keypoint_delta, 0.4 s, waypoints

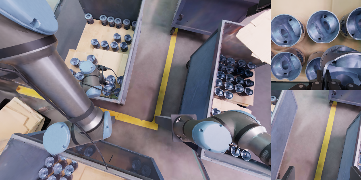R 370 217 278, -1 89 46, 100 2 -1, 87. L -261 778 228, 0 100 0, 99 0 -15, 7. Camera 961, 0 97 22, 100 0 0

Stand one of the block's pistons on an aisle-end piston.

R500500500495500500504500500 L541517458492500502506500500
